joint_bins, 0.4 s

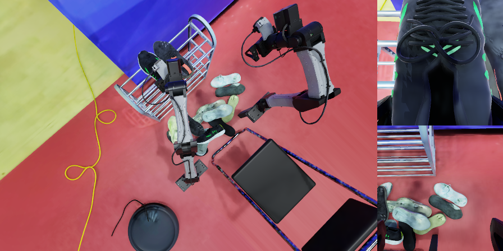R joints -13 76 97 -83 -7 -11, 276 -354 721, 48 0 -88, 0 -100 0, 98. L joints -35 134 139 -62 -22 -30, 498 31 616, 63 0 -78, 1 -100 1, 85. Camera 193 150 1432, 4 -4 -100, -70 -72 0

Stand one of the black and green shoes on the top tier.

128 128 128 128 128 128 255 130 140 147 121 129 130 131
